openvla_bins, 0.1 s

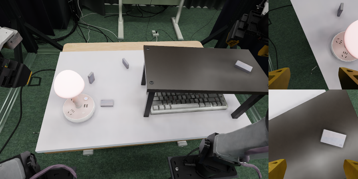R 325 -123 461, 5 29 96, 91 38 -17, 73. L -322 -45 430, 6 10 99, 95 29 -9, 60. Camera 558, 6 -60 -79

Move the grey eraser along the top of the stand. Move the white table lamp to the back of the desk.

131 130 129 126 132 132 195 134 142 138 142 139 140 163
